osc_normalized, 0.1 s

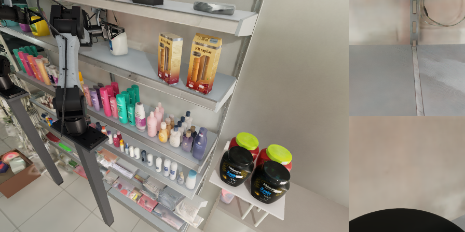R 511 34 386, 86 -51 8, -51 -86 2, 98. L 256 320 427, 98 0 -18, 0 -100 0, 98. Camera -242 -742 600, 71 36 -60, 50 -86 8

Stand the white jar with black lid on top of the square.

[0.005, -0.006, -0.005, -0.001, 0.003, -0.003, -0.94, 0.000, 0.000, 0.000, 0.000, 0.000, 0.000, -1.00]
